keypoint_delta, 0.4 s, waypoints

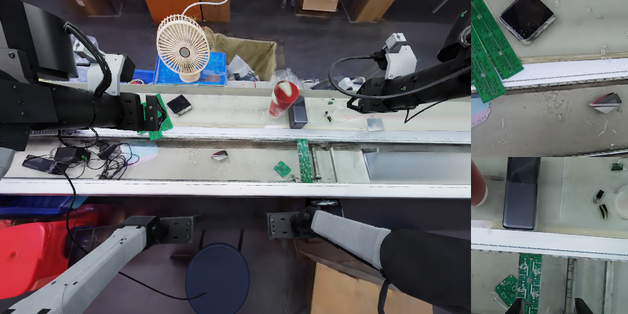R 325 319 257, -3 89 45, 100 0 7, 28. L -211 314 212, 9 84 53, 99 -5 -9, 98. Camera 559, 3 95 32, 100 -3 0

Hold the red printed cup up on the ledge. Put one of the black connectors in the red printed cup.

R592631572488502486477502500 L612594522551437516567447579
